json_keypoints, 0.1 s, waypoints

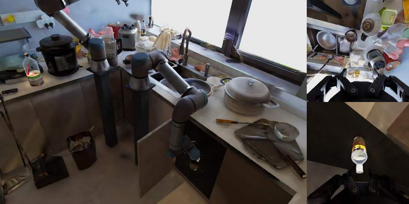R 194 -663 -484, 69 18 -70, -26 97 0, 62. L 371 266 525, 49 -2 -87, 3 100 0, 88. Camera -960 -1035 897, 65 47 -60, 60 -80 2
{"right": {"points": [111.0, -684.4, -399.9, 204.3, -702.3, -484.0, 183.1, -622.8, -484.2]}, "left": {"points": [311.5, 268.4, 629.7, 372.7, 319.7, 525.2, 369.1, 212.2, 525.7]}}

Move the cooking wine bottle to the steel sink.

{"right": {"points": [110.7, -685.0, -399.4, 203.6, -703.5, -483.7, 182.9, -624.0, -483.9]}, "left": {"points": [311.5, 268.4, 629.8, 372.7, 319.7, 525.3, 369.1, 212.2, 525.7]}}
